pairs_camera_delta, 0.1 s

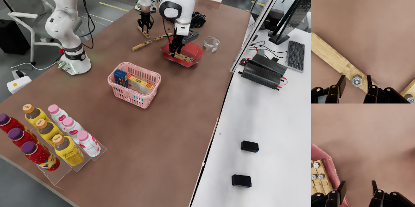R 132 -325 1086, -7 59 80, -74 51 -44, 50. L -91 -641 1476, -6 59 81, 94 30 -15, 43. Camera 852, 6 -59 -80

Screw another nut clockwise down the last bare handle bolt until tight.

R: rotation rx=-0.1 ry=+0.0 rz=+0.0 grip=+1 | L: position x=+2 y=-16 z=-24 rotation rx=+0.3 ry=-7.8 rz=-10.6 grip=+1
